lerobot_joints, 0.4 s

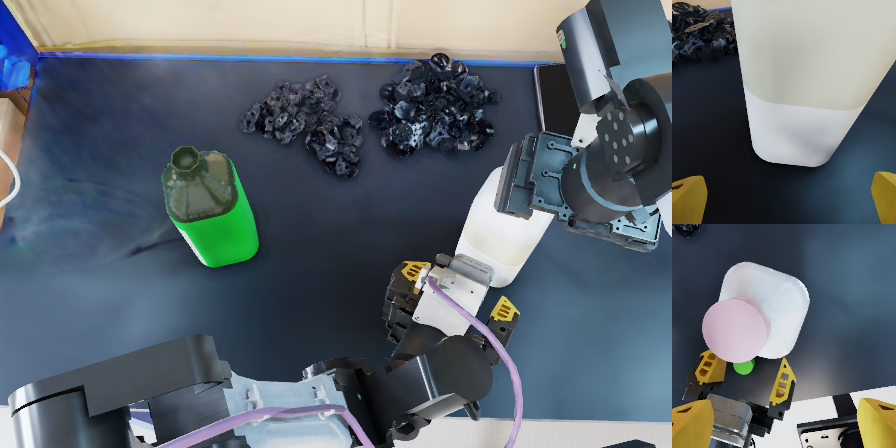R joints 13 78 86 -86 1 28, 242 -174 242, 20 3 -98, -24 -97 -8, 69. L joints -72 100 33 34 -37 -26, 218 -106 70, 79 -44 -44, -46 -89 7, 80. Camera 1 -2 815, 37 4 -93, 1 -100 -4
{"right_j1.pos": 13.5, "right_j2.pos": 77.8, "right_j3.pos": 85.6, "right_j4.pos": -85.8, "right_j5.pos": 0.7, "right_j6.pos": 27.9, "right_grip.pos": 74, "left_j1.pos": -71.5, "left_j2.pos": 100.0, "left_j3.pos": 32.8, "left_j4.pos": 33.9, "left_j5.pos": -37.1, "left_j6.pos": -26.3, "left_grip.pos": 86}

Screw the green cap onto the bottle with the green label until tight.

{"right_j1.pos": 5.7, "right_j2.pos": 61.9, "right_j3.pos": 71.3, "right_j4.pos": -73.8, "right_j5.pos": -2.2, "right_j6.pos": 12.8, "right_grip.pos": 84, "left_j1.pos": -67.4, "left_j2.pos": 94.5, "left_j3.pos": 43.8, "left_j4.pos": -4.5, "left_j5.pos": -27.7, "left_j6.pos": -46.0, "left_grip.pos": 76}
